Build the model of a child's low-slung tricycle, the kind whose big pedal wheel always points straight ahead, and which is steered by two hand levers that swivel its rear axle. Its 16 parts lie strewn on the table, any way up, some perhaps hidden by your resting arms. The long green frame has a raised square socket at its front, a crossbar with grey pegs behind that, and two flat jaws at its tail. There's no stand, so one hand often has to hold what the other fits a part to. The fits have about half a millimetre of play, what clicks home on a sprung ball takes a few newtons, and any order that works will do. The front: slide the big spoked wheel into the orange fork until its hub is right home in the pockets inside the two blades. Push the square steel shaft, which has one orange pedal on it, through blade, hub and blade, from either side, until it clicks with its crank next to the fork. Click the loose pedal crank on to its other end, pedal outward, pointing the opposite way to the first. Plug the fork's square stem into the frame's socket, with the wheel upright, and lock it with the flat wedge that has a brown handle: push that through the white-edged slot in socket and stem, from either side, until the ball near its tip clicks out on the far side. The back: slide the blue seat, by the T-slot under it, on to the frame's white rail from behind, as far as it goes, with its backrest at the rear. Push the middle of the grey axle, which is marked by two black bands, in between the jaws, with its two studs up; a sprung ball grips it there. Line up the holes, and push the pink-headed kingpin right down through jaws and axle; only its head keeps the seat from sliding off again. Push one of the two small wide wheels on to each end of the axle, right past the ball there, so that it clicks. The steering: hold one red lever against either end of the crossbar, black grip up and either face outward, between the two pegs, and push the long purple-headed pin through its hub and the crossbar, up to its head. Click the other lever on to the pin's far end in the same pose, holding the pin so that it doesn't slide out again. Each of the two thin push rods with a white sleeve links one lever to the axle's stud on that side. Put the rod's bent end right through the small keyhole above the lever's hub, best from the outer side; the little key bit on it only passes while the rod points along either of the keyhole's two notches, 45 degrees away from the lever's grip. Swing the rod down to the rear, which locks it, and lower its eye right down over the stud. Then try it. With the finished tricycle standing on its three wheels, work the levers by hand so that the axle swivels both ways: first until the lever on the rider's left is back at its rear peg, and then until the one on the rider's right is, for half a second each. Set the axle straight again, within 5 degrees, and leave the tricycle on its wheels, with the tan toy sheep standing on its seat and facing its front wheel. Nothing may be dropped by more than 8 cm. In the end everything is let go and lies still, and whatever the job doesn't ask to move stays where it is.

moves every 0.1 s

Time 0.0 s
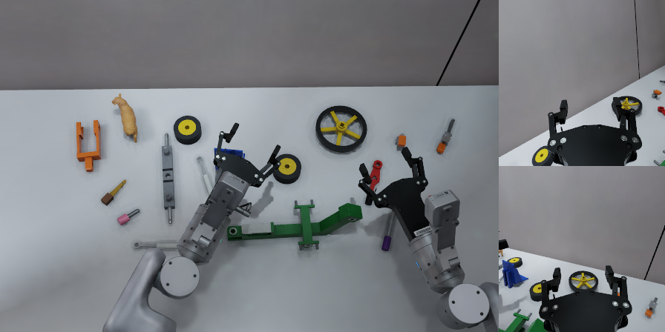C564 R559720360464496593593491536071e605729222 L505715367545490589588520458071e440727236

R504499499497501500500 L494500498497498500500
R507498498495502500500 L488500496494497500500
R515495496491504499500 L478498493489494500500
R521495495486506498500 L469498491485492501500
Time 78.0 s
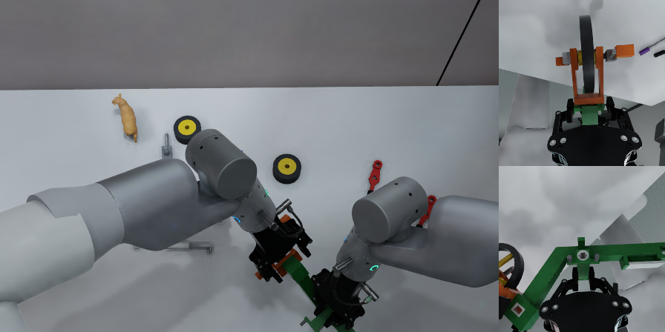C564 R532731296479593469562488422016e607633282 L518722314537590479575484564052e437630280

L495492502
L492483506
L489476508
L494475511501497497477
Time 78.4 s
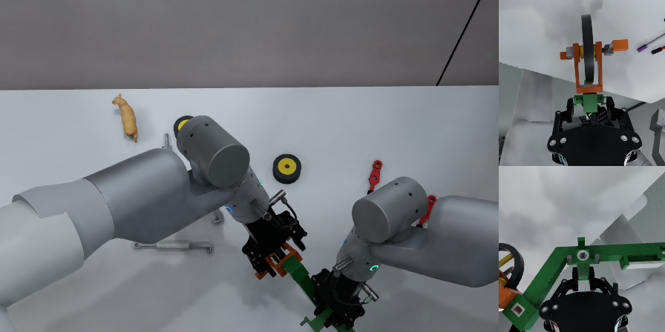C564 R532731296479593469562488422016e607633282 L515715315538590479575484564048e435629279

L500477512500495494477
L508481514498492490485
L515483516497489487500
L518486516496488486500
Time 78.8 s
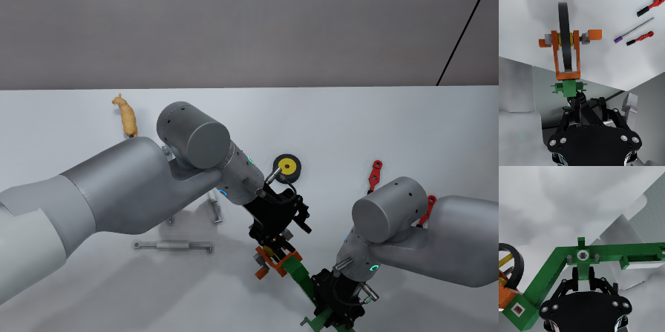C564 R532731296479593469562488422016e607633282 L520706320554582481563475573029e432630278

L518487515495488486500
L518487515495489485500
L518487516496489485500
L517487517496488486500
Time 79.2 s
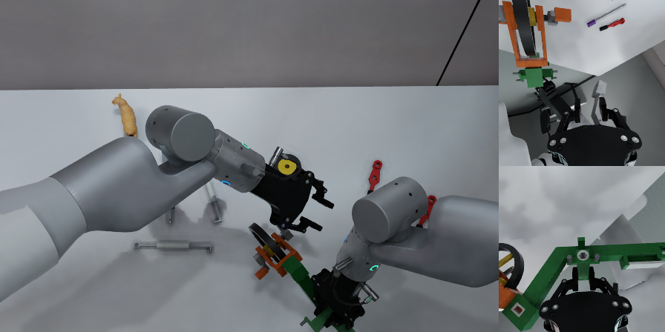C564 R532731296479593469562488422016e607633282 L529700327574566487544467584029e429635278

L515486518496488486500
L509485522496487487500
L504484526496487487500
L502483529496487487500
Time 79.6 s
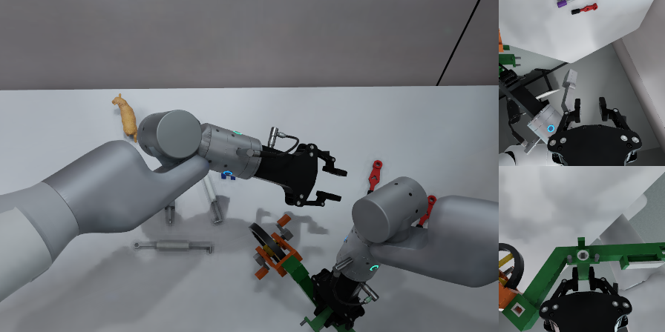C564 R532731296479593469562488422016e607633282 L534692336587549499521465591029e426640278

L501483529496486487500
L501483529496486487500
L501483528496487488500
L501483529496487488500
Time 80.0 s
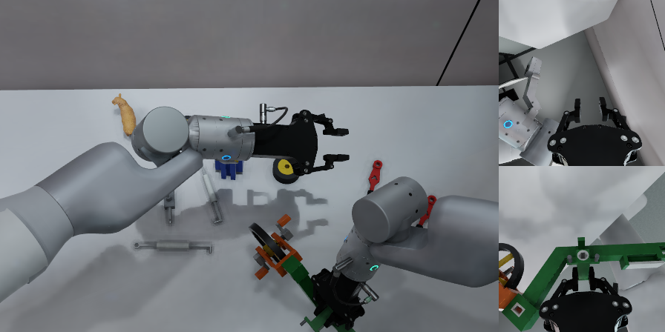C564 R532731296479593469562488422016e607633282 L535683348594531515496469595029e424644278

L500483529497486487500
L494485530496486488500
L490487529496486489500
L485488531496486489500
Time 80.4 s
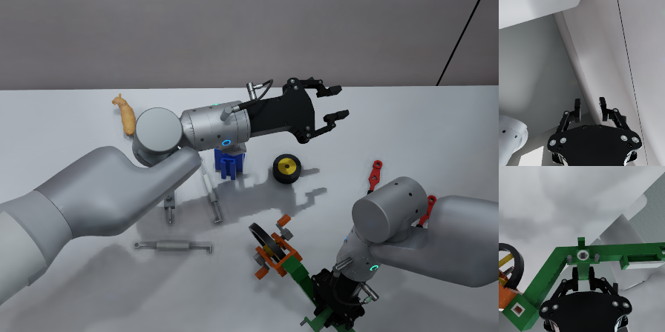C564 R532731296479593469562488422016e607633282 L533675361593515533471476593029e423648278

L482490529496487489500
L486496520498491494500
L486495519497491494500
L484490526496488491500
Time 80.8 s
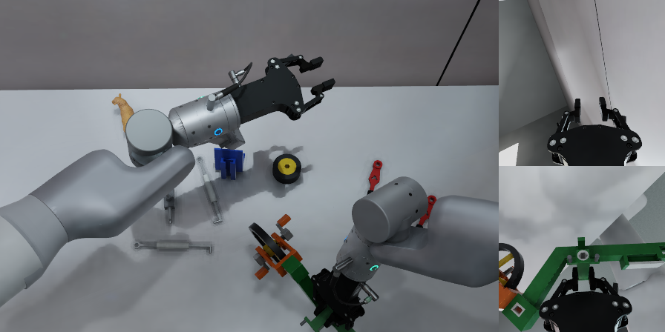C564 R532731296479593469562488422016e607633282 L527671371588505547454485588029e421650278

L487494520498491494500
L487495520498491494500
L483491526497488491500e499512501
L487495519497491493500e499510501
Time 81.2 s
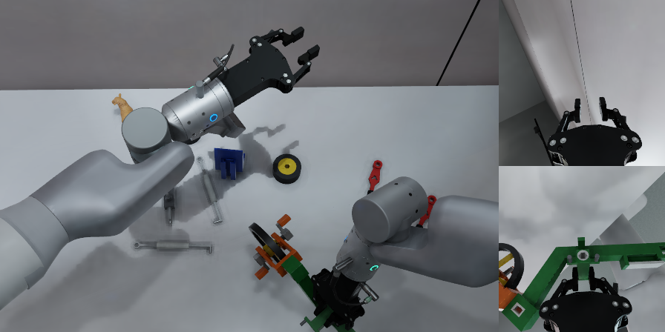C564 R532731296479593469562488422016e607633282 L522666380581497559441494580029e421653278

L486497519497491493500
L481495525496488492500
L486496518497492494500
L484500514497492494500
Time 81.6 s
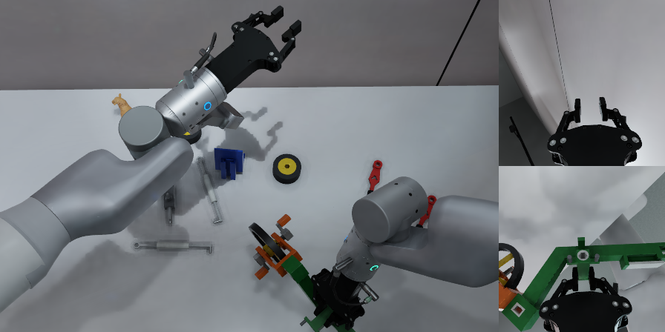C564 R532731296479593469562488422016e607633282 L515664388571492570430504571029e421655278

L475501518496489492500
L480503514497491495500
L478503514497491495500
L472502517496489492500
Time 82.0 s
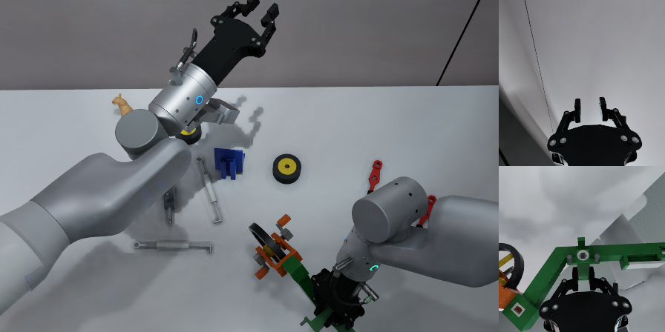C564 R532731296479593469562488422016e607633282 L505663394559488580421515560029e421657278

L475503515497491494500
L475504515497491494500
L471503518496488492500
L476503514496490494500
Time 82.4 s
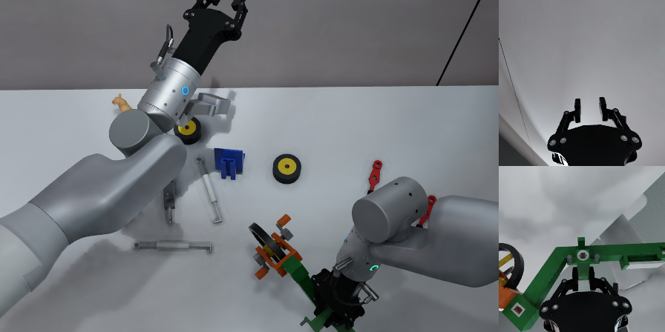C564 R532731296479593469562488422016e607633282 L494664401544487589415527546029e420659278

L478503514496491494500
L473502518496489493500
L478503514497491495500
L478505511497491494500
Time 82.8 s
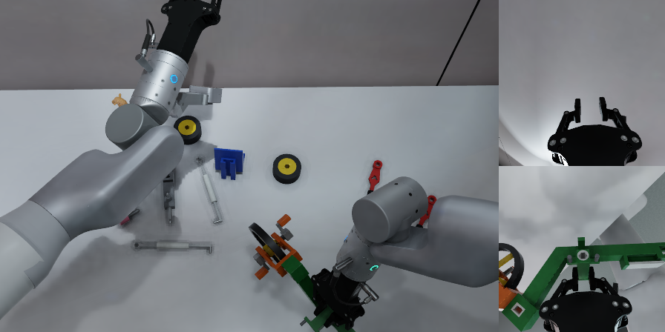C564 R532731296479593469562488422016e607633282 L484664407530488595413537532029e421660278

L472508512495489492500
L478508510496491494500
L478509506496491494500e500509500
L473514504495490493500
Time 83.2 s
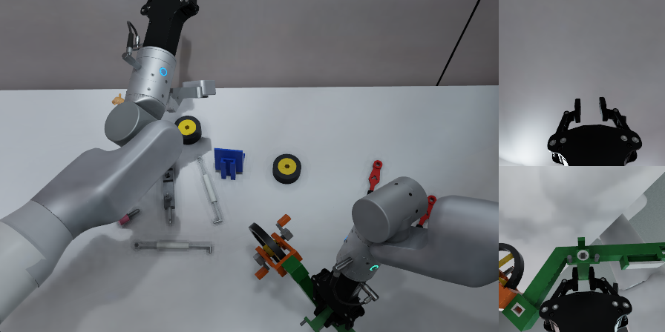C564 R532731296479593469562488422016e607633282 L473667411514491599414548517029e421663279

L477514502496492494500
L474514503496491494500
L470515504495489493500
L474513503495491494500
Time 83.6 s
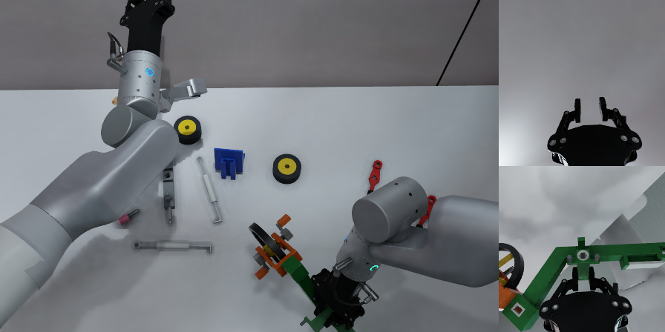C564 R532731296479593469562488422016e607633282 L462672412499497600418557501029e421665278

L475513502496491494500
L469514503495489493500
L475513503495491494500
L477512503496491494500
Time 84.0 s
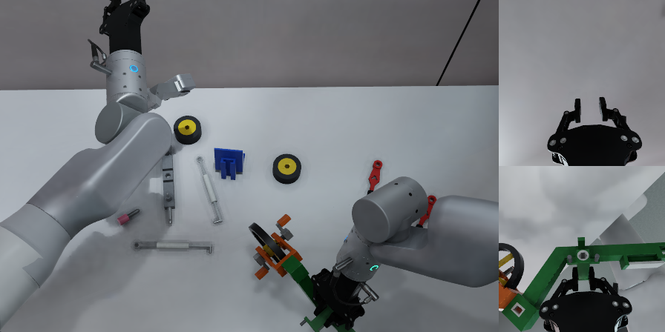C564 R532731296479593469562488422016e607633282 L450677413485504599425565486029e421666278

L473515503495489493500
L477513502496492494500
L479515499496492493500
L475521495494489492500
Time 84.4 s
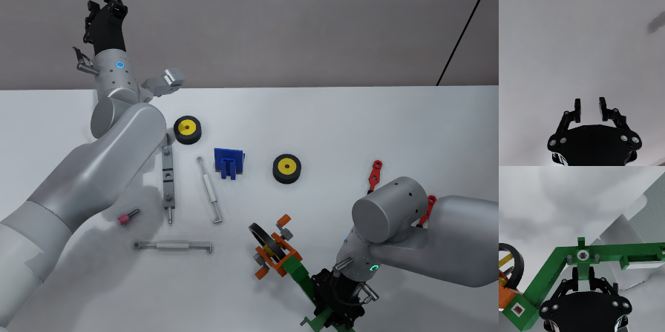C564 R532731296479593469562488422016e607633282 L439683413472513595436571471029e422667279

L482516496495492494500
L485516494496492494500
L480522489494490492500
L486520492495493494500
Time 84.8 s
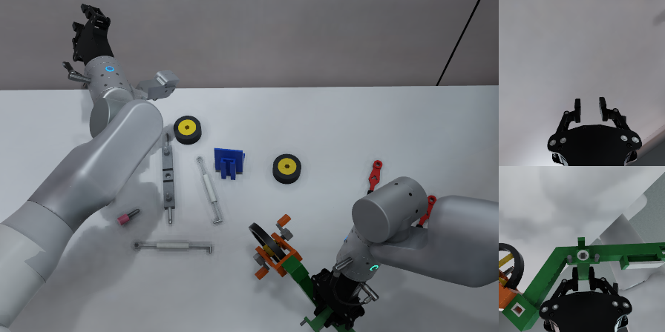C564 R532731296479593469562488422016e607633282 L431690410461523589448575458029e423668279

L484518492496492494500
L478524488494489491500
L485519491495492493500
L485518492495492494500
